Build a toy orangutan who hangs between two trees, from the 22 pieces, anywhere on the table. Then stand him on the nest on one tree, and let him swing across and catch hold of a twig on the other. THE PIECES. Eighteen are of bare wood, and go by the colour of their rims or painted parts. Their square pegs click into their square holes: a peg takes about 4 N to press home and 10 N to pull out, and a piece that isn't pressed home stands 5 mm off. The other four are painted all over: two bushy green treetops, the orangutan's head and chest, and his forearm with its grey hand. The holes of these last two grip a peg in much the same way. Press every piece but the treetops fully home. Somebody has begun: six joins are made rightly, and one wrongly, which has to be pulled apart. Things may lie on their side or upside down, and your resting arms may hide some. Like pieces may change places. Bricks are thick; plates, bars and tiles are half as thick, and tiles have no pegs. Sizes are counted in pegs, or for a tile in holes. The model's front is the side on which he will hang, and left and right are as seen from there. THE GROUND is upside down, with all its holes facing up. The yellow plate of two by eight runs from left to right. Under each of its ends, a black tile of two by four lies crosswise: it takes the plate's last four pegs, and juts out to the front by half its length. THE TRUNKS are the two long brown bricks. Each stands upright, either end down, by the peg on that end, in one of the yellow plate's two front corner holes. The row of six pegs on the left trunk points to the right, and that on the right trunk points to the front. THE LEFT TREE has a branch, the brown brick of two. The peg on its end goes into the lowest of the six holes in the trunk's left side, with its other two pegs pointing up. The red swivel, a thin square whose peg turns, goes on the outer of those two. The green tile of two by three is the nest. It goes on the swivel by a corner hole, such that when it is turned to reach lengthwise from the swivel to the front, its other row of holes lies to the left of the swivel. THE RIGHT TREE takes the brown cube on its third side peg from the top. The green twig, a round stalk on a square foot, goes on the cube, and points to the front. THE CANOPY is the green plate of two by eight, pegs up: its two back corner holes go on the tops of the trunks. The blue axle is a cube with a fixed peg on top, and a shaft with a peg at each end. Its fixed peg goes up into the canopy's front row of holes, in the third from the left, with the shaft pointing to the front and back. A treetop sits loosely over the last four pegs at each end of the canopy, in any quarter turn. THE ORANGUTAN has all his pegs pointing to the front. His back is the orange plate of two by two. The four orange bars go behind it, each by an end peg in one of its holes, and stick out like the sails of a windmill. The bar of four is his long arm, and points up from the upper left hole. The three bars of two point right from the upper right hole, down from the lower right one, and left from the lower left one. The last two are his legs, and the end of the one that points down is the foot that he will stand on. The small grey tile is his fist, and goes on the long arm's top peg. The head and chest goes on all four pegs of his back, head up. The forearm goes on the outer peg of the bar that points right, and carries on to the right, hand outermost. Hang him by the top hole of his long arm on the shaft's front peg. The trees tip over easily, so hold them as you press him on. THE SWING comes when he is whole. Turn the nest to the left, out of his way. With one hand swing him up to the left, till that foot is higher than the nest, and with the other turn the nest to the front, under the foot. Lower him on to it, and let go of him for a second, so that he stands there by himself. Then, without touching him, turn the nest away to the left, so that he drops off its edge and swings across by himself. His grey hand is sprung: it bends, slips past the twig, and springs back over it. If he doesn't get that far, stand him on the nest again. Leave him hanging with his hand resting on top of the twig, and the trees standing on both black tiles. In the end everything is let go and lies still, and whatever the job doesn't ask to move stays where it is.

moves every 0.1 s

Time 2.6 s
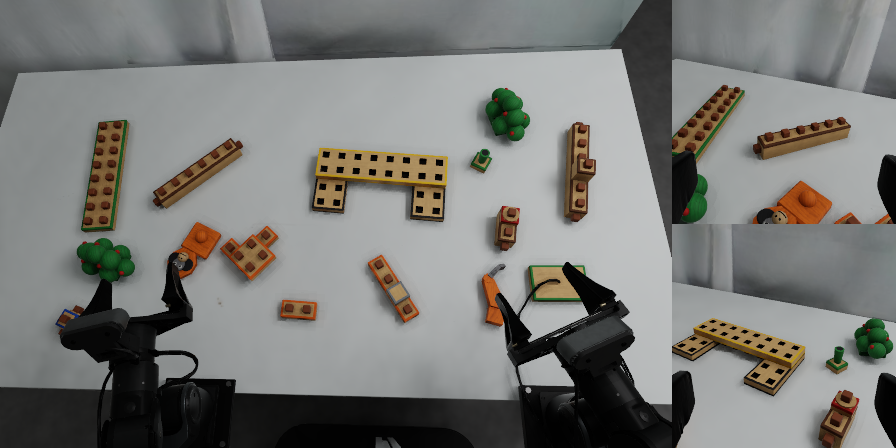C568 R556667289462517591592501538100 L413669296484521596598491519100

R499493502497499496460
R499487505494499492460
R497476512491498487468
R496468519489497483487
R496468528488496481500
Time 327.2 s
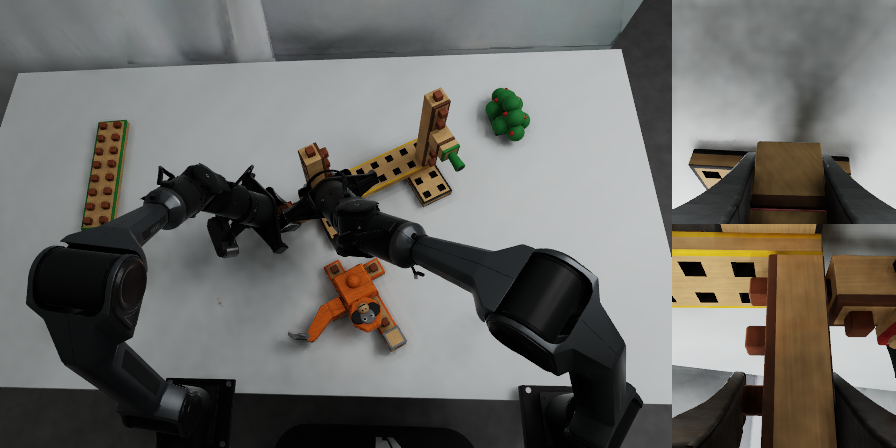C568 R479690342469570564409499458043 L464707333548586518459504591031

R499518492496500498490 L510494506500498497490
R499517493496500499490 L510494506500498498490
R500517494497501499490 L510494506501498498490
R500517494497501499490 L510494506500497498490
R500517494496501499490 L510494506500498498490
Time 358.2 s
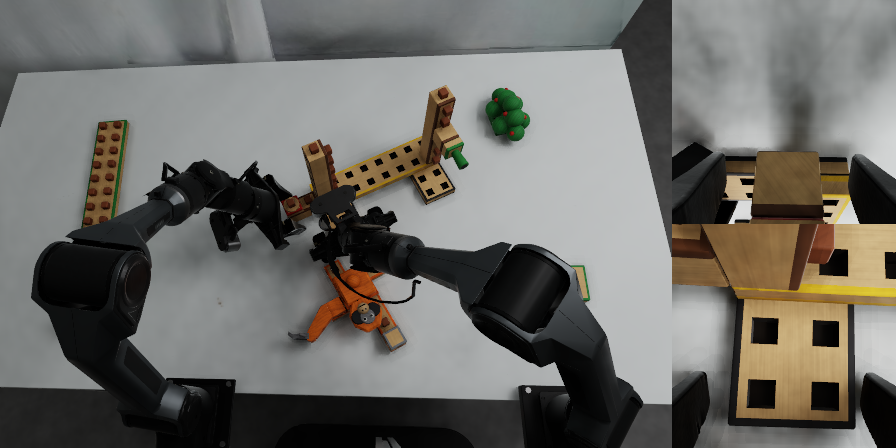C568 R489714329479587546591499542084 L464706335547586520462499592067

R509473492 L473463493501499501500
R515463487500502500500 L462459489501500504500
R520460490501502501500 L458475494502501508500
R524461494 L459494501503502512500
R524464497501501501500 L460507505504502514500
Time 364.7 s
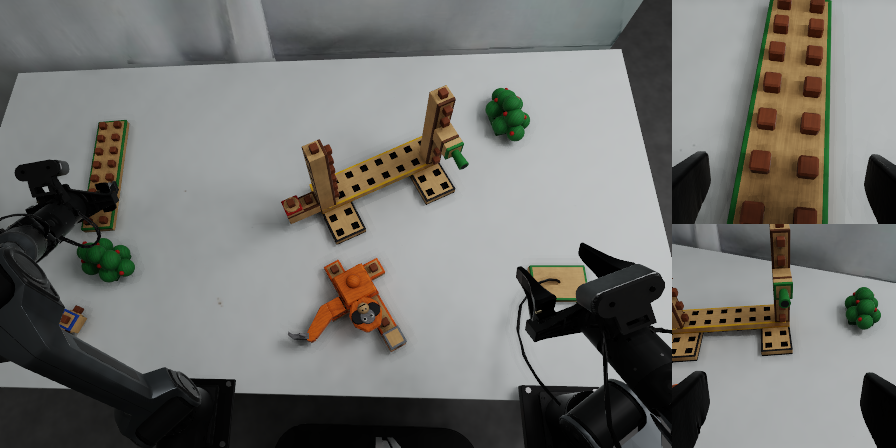C568 R558653292468544584594505533084 L365705351495570571599496511085

L497504502500507504500
L497504502500507504500
L497502502500505503500
L496500502500502502500
L496497502
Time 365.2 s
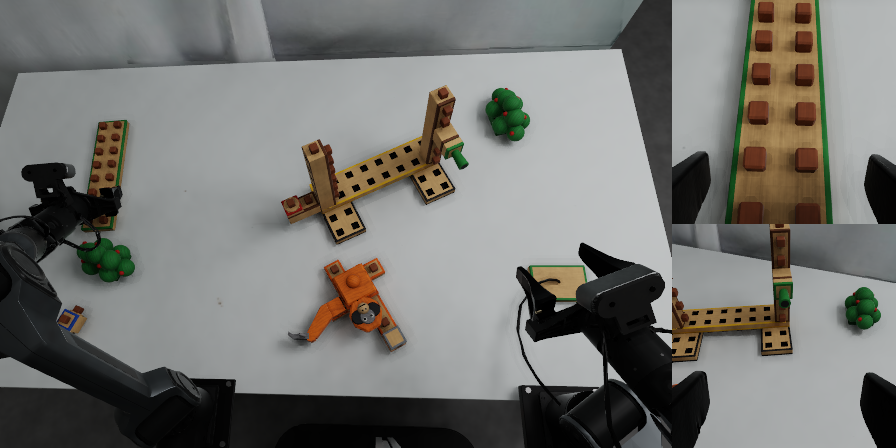C568 R558653292468544584594505533084 L365707351499571570600499504085

L496496502
L495496502
L495496502
L496497502
L498498501
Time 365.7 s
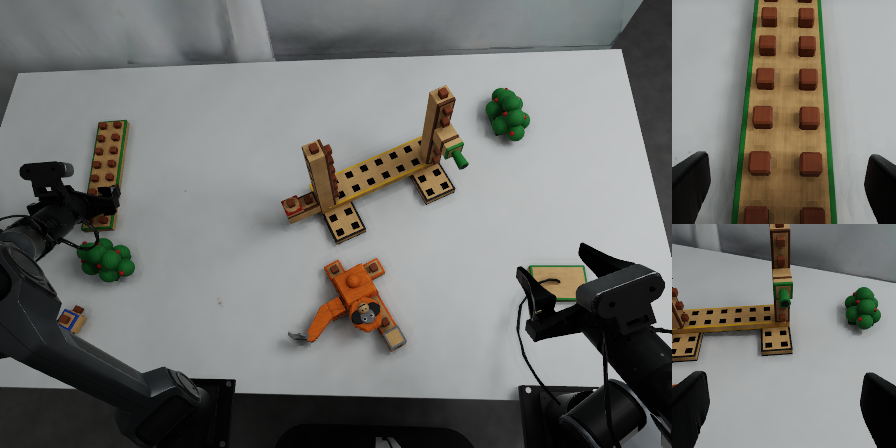C568 R558653292468544584594505533084 L364706351498571571600499504085

hold
hold
L498505507
L498510512
L499513514
L501510510
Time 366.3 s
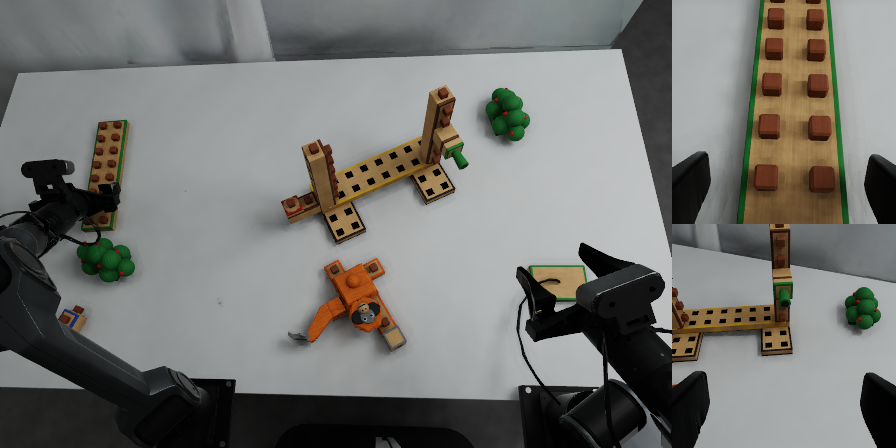C568 R558653292468544584594505533084 L363709354497571571600499505085

L502509509
L501508508
L501508508
L501508508
L501507508
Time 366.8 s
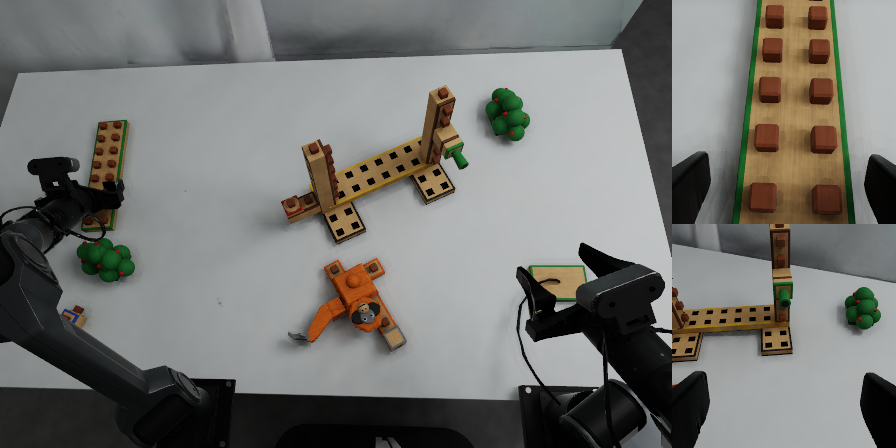C568 R558653292468544584594505533084 L363712357497571571600499505085

L501507508
L502507507
L502505505
L502503503
L502501502
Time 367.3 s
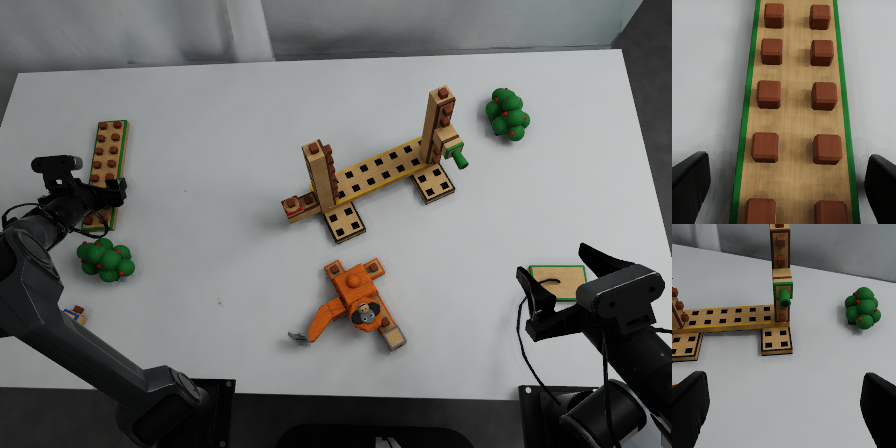C568 R558653292468544584594505533084 L363714359497571571600499505085

L502501502
L502501501
L502501501
L502501501
hold
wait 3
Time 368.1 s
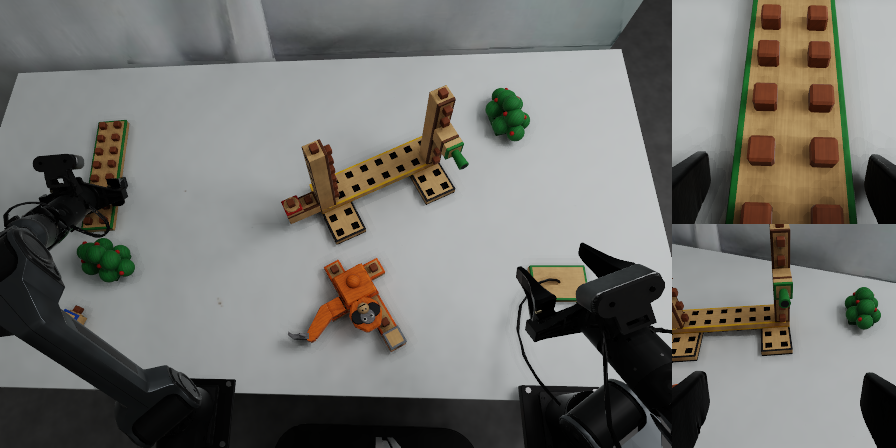C568 R558653292468544584594505533084 L363714359497571571600499505085

L500501500501500500460
L500501500501500500460
L501501500500500500460
L501501499500500500460
L501501499500500500460
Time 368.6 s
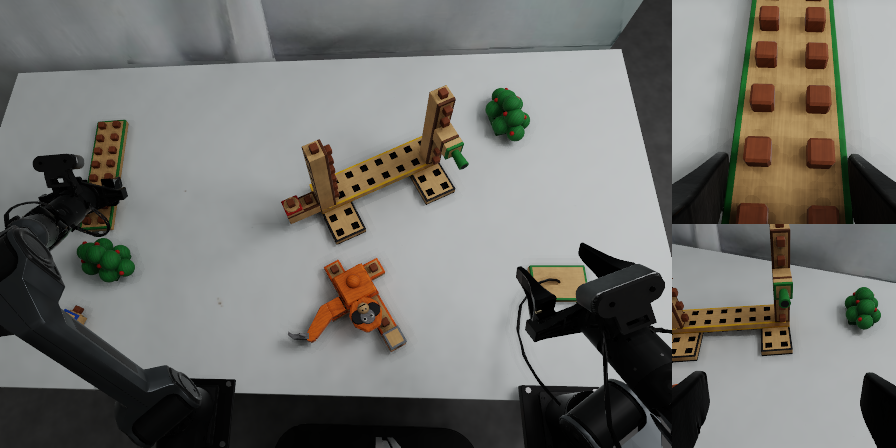C568 R558653292468544584594505533084 L363714359497570571600500505063

L501501499500500500460
hold
hold
hold
hold
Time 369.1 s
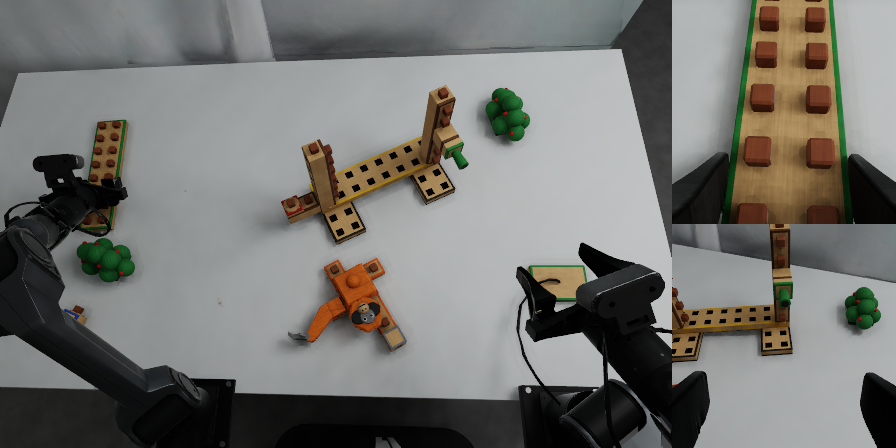C568 R558653292468544584594505533084 L363714359497570571600500505063

hold
L499487497
L496474496500498500490
L484459487502493502490
L470446480505488505490
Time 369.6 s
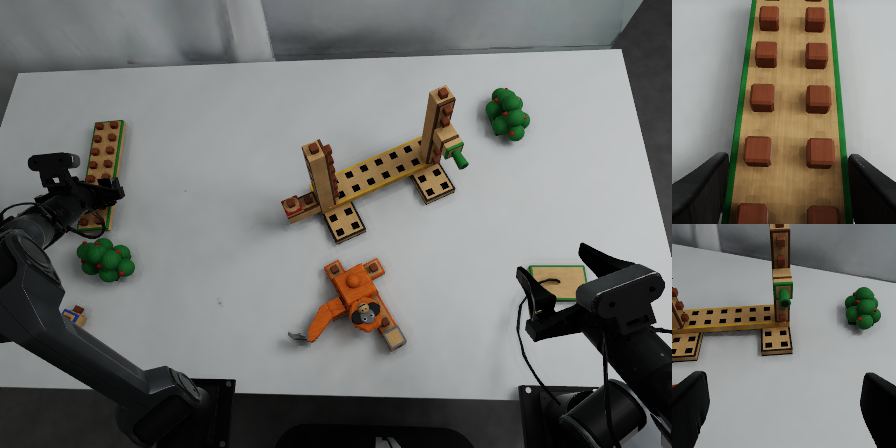C568 R558653292468544584594505533084 L363708357495571570600499507063

L459443471508482507490
L453447464508479508490
L459456463507480508490
L465462465506483507490
L470464468506485506490
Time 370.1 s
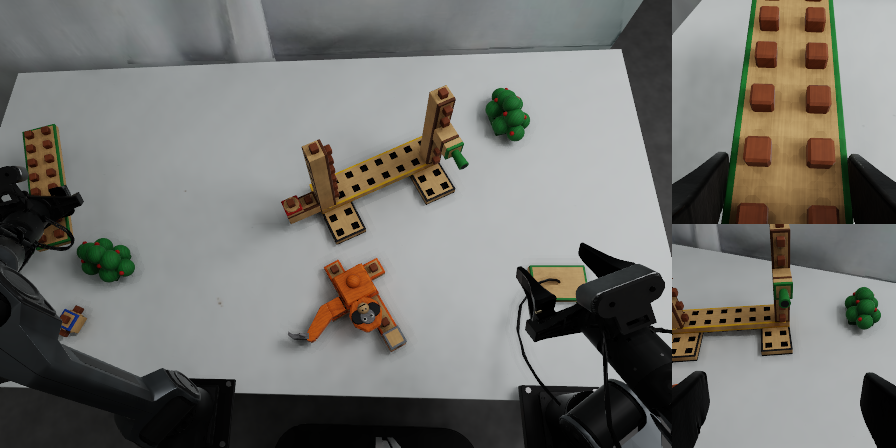C568 R558653292468544584594505533084 L348694342472565571595506532063

L479472480505490505490
L481473478504490505490
L480472473504488505490
L479469467504486505490
L482473476504489504490
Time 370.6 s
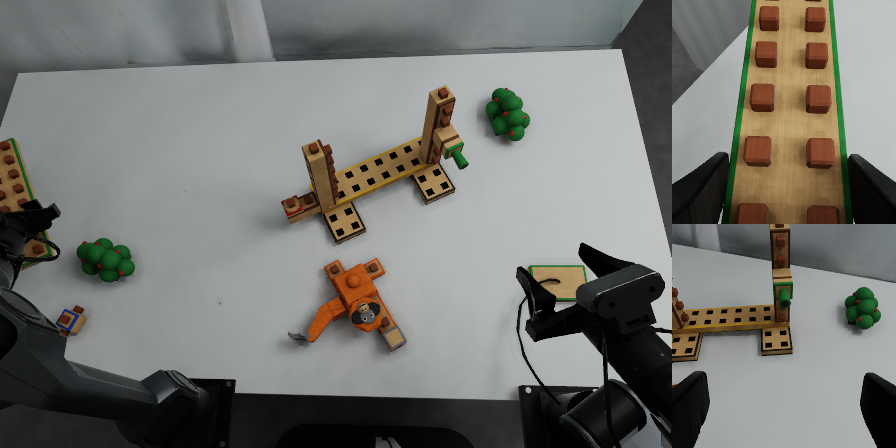C568 R558653292468544584594505533084 L341687331459562567588508547063

L485476473504489504490
L487477468504488504490
L486476462503486504490
L489481458503485502490
L494487457503486501490
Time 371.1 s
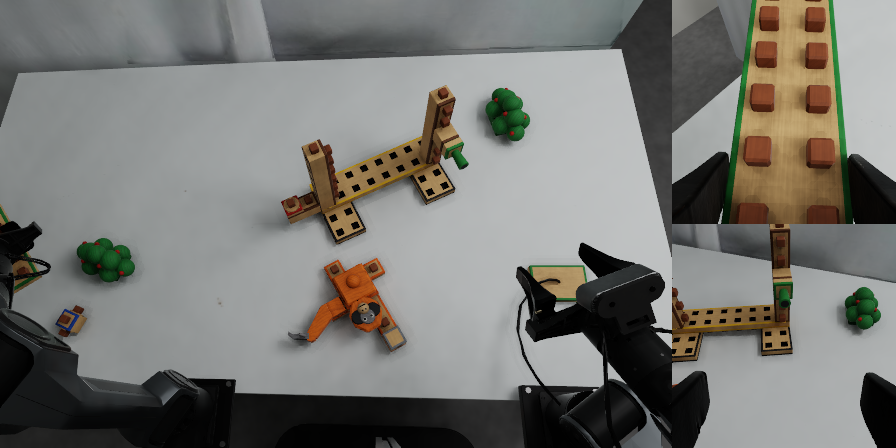C568 R558653292468544584594505533084 L338684317447561559578508562063

L498492457503486500490
L501495458502487500490
L503497459502487499490
L505498460502487499490
L508500461502487499490
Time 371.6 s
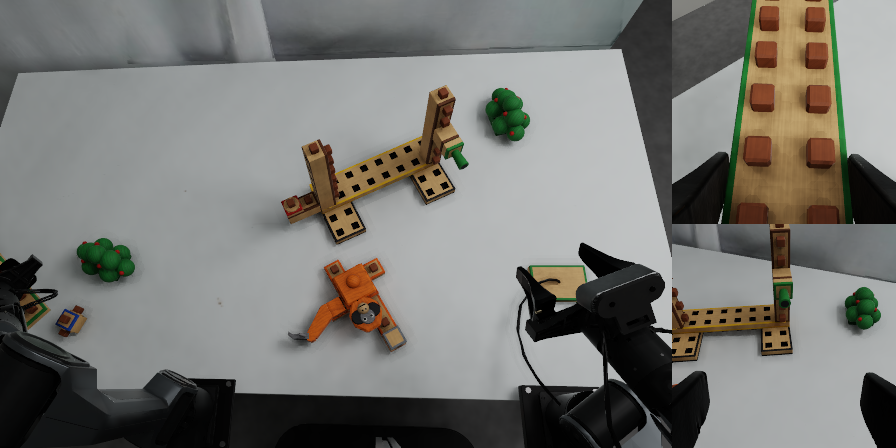C568 R558653292468544584594505533084 L341687298440565548566505575063

L509501462502487499490
L510501463502487499490
L512502464502487499490
L513503465502488499490
L512504469502489499490
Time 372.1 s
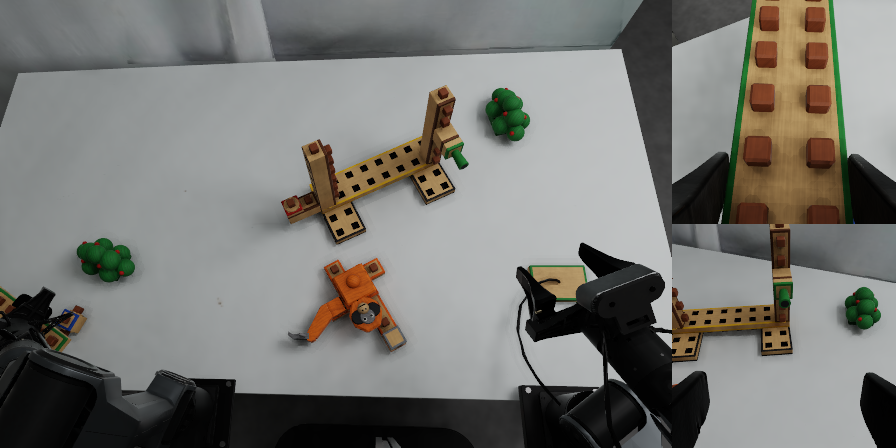C568 R558653292468544584594505533084 L349693282438569536551502586063

L507500478502491500490
L503501485502494501490
L500503489501495503490
L499503491502496503490
L497502494502497504490
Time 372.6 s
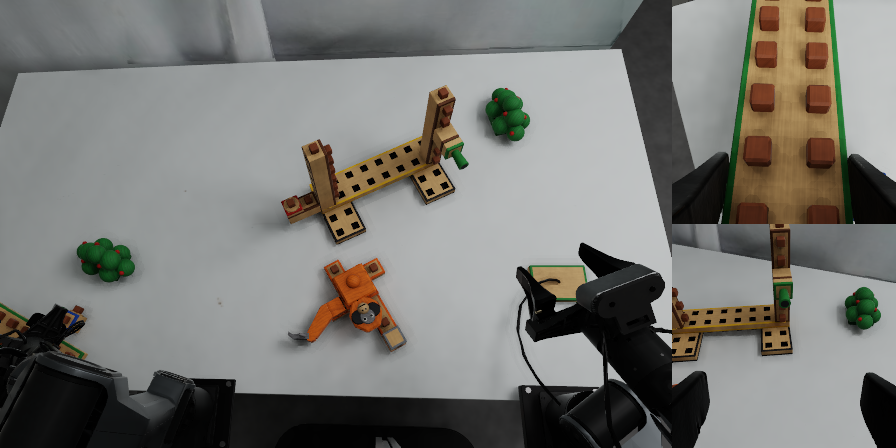C568 R558653292468544584594505533084 L353698275437572531544500590063

L496501496502497503490
L495500497502498504490
L494499497502498504490
L494498497502498504490
L494498498501498503490
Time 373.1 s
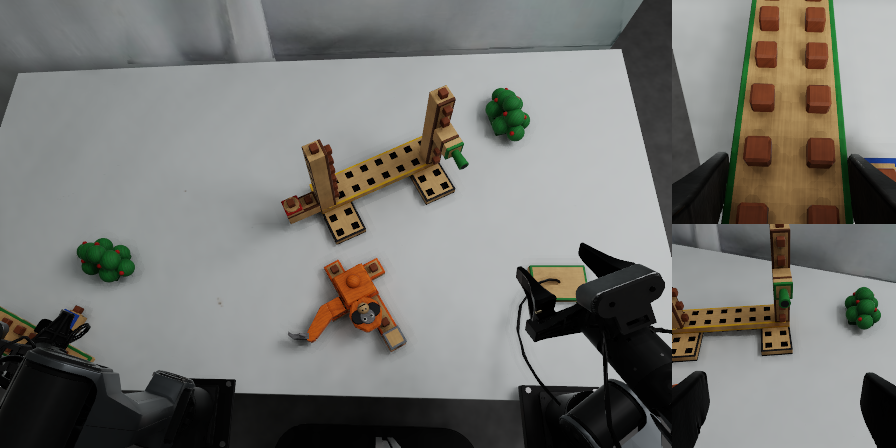C568 R558653292468544584594505533084 L355701273437572529542500591063

L494498498501498503490
L494496499502499503490
L493494501502499504490
L492493502502499504490
L492493502502500504490
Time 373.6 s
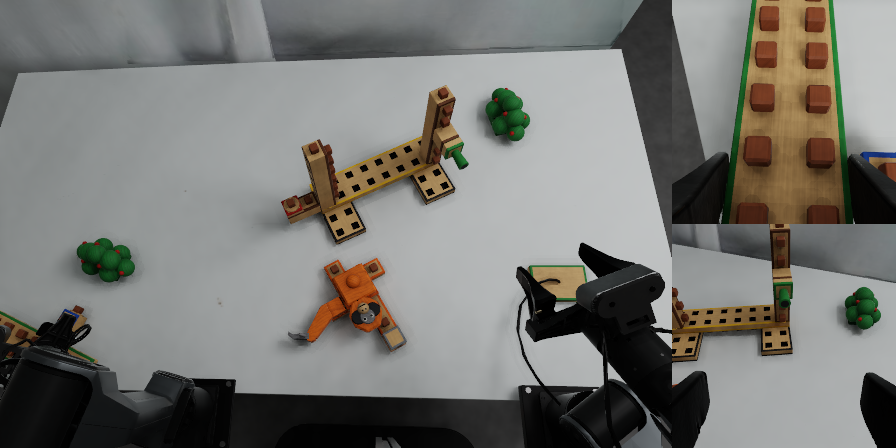C568 R558653292468544584594505533084 L355702272437572528540500592063

L492493502502500504490
L492493503501500504490
L493494502501500503490
L495495501
L496496501
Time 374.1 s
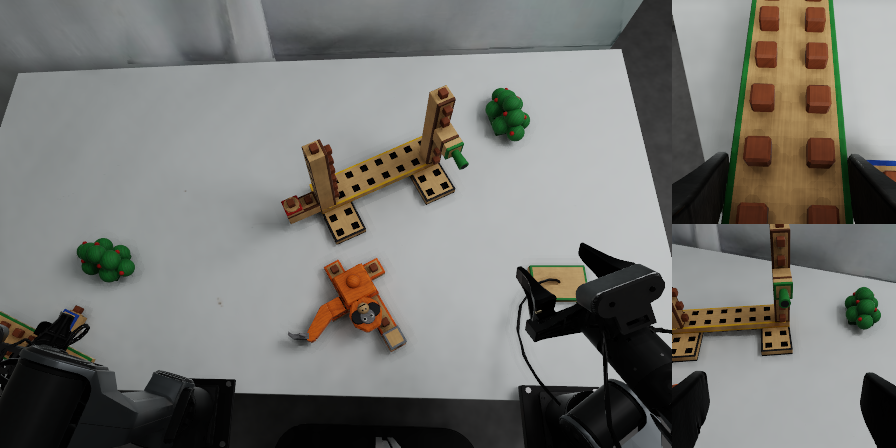C568 R558653292468544584594505533084 L354702272435571528540500592063

L497496501
L497497501
L498498501
hold
hold
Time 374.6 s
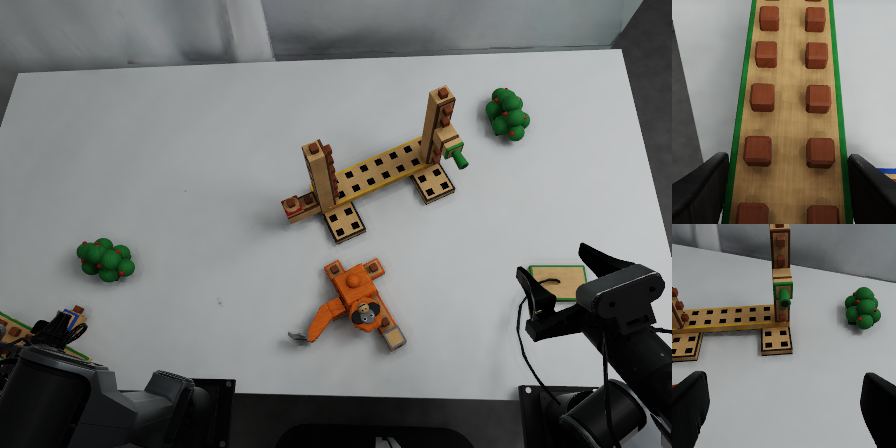C568 R558653292468544584594505533084 L353701273435570529540500592063

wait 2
L501501508
L502502517
L502503522
L501503520499499500490
L500502516
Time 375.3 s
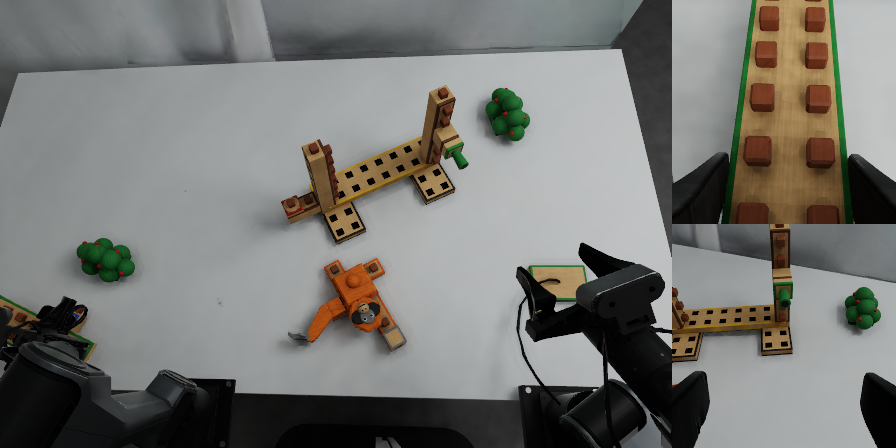C568 R558653292468544584594505533084 L354701280435570529540500592063

L500502509
L500502508
L501502508499499500490
L501502509
L501502508
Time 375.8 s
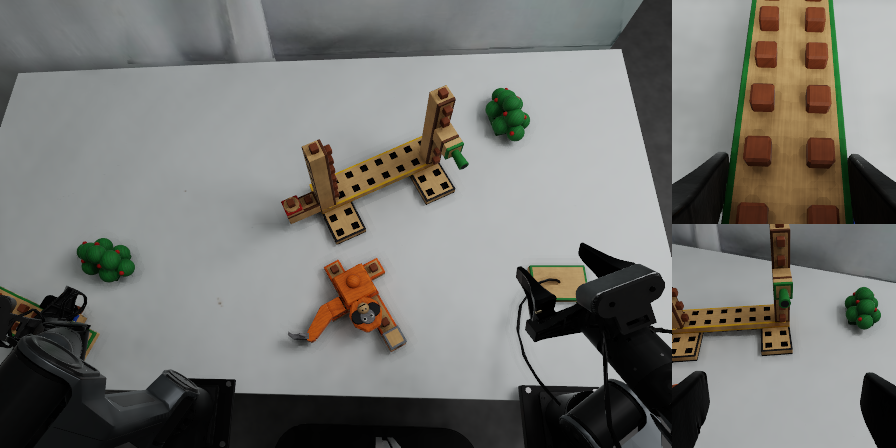C568 R558653292468544584594505533084 L354702283434570528539500592063

L501502508
L501502508
L501502505
L500502503
L500501501
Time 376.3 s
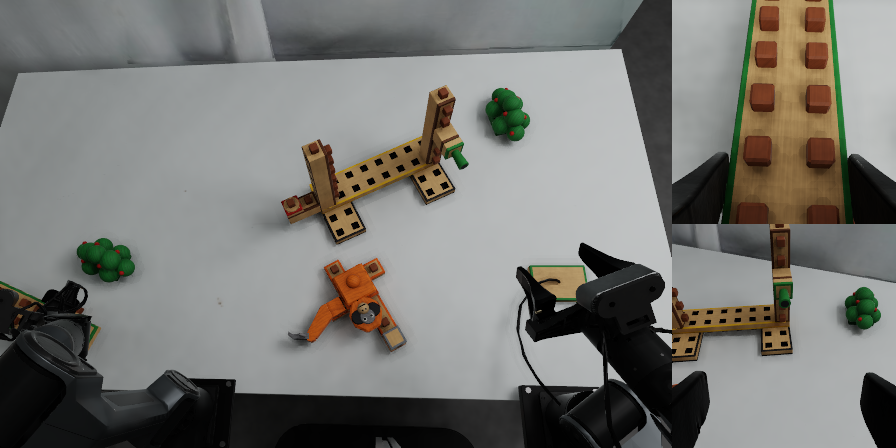C568 R558653292468544584594505533084 L354702286434570527539500592063

hold
hold
hold
L501501501
hold
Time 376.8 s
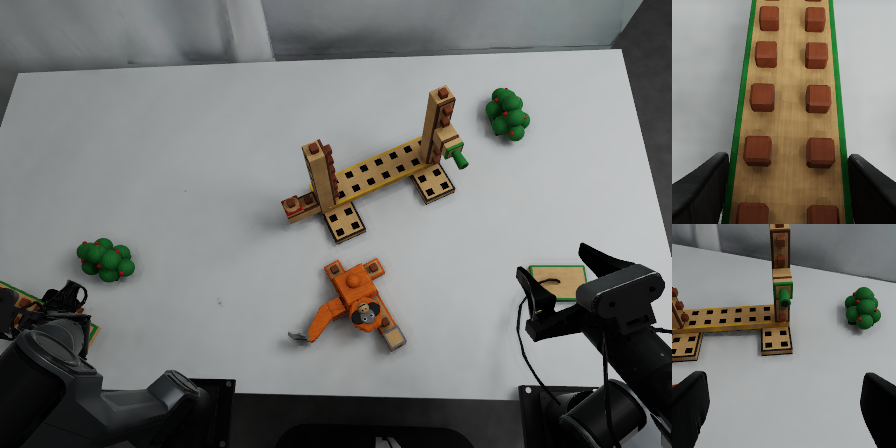C568 R558653292468544584594505533084 L354702286434570527539501592063

hold
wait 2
L501502501
L501503502
L500503502
L500503500
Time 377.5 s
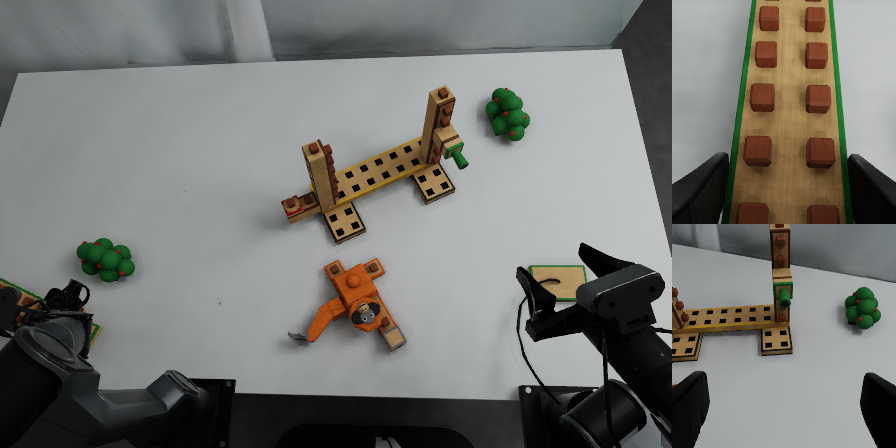C568 R558653292468544584594505533084 L354703286434571527539501592063

L500503500
L500504500
L500504500
L501505500
L502504499
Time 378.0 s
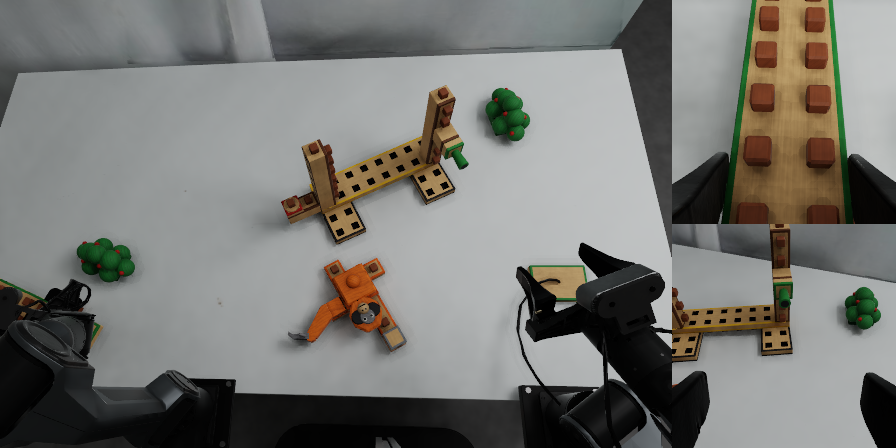C568 R558653292468544584594505533084 L354704287434570527539501592063

L502503499
L502503498
L502503498
L503502498
L503502498
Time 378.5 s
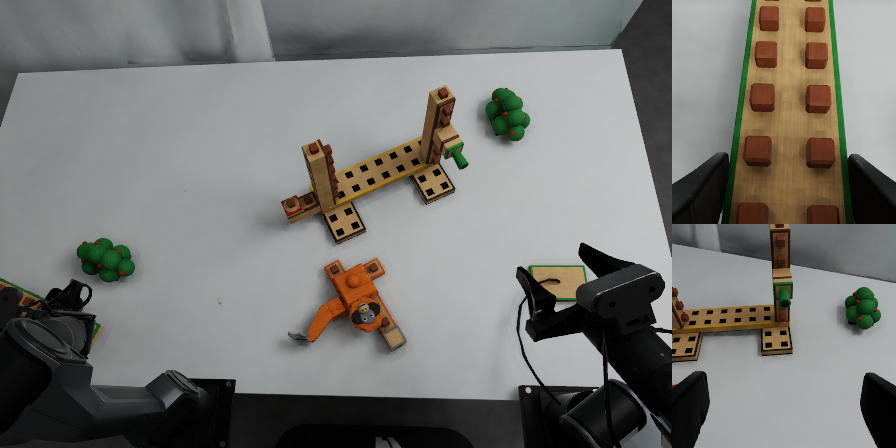C568 R558653292468544584594505533084 L354704287434570527539501592063

L502502498
L502502498
L502502498
L501501499
L502502499
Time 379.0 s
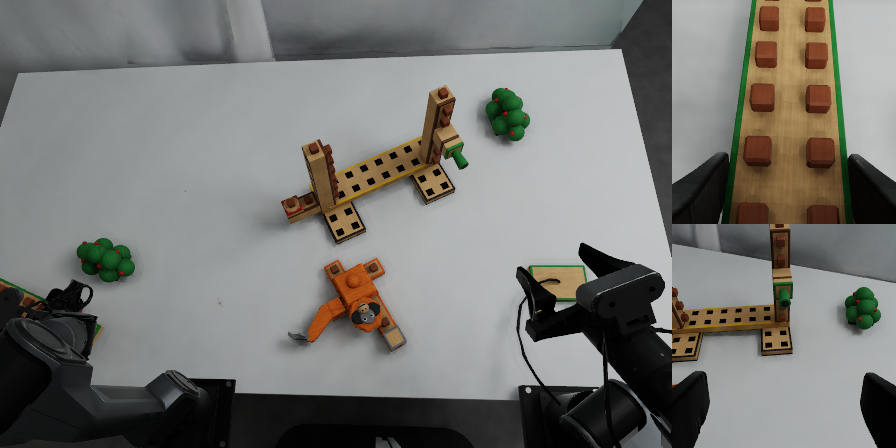C568 R558653292468544584594505533084 L354704287434570527539501592063

L502502499
L501501499
L501501499
L501501499
L502501500
L501501500
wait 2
L501504500
L500506500
L509516497498500495490
L518526494496501490490
L527533491494501485490
L535539488493502481490
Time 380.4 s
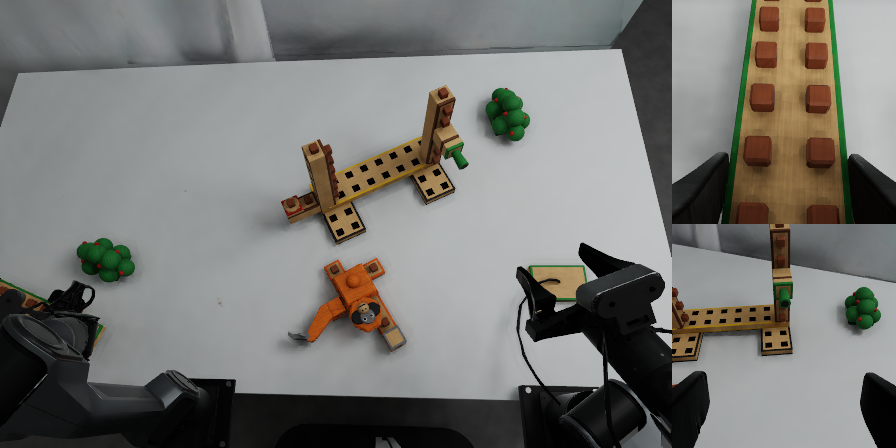C568 R558653292468544584594505533084 L354706286434570527538500592063

L531534490494502483490
L530533490494502484490
L530532490494502484490
L529531490494502484490
L518520494496502490490
L507509498498501497490
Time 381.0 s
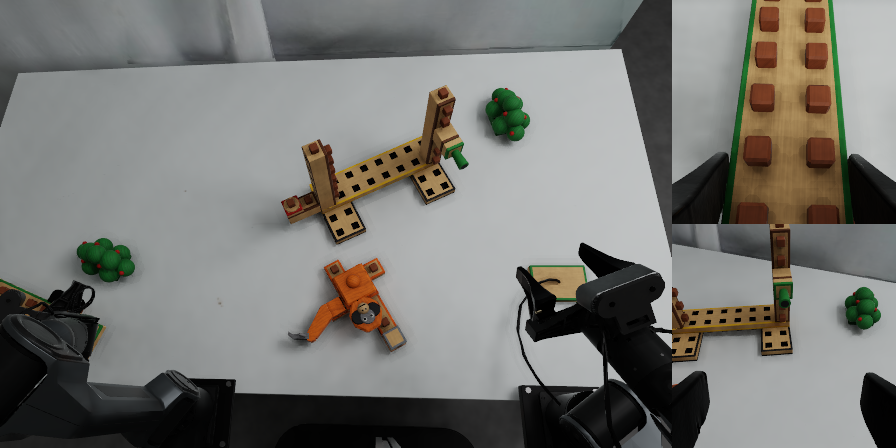C568 R558653292468544584594505533084 L354706286434570527538500592063

L501503500499501500490
L495496501500500503490
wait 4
R494500504495499500486 L500488500
R487499507491498499486 L501476500499501502490
R481495515487497501493 L508467509502505503490
